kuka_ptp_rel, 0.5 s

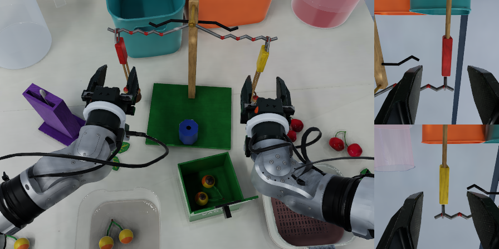R joints -116 -78 128 -29 -76 32 57, 385 -189 218, 97 -17 -17, 17 99 -1, 44. L joints -74 50 -56 -9 94 -13 -49, 427 55 221, 97 -18 -16, 18 98 0, 46. Camera 80 -32 682, 45 -4 -89, -9 -100 0

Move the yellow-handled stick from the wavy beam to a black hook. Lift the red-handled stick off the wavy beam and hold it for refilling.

R: PTP_REL {A1 1.29, A2 3.69, A3 -1.43, A4 8.64, A5 4.72, A6 -1.35, A7 -6.01}
R: GRIP(44.6)
L: PTP_REL {A1 -2.91, A2 -4.31, A3 -0.42, A4 10.49, A5 1.54, A6 -0.67, A7 5.65}
L: GRIP(45.4)
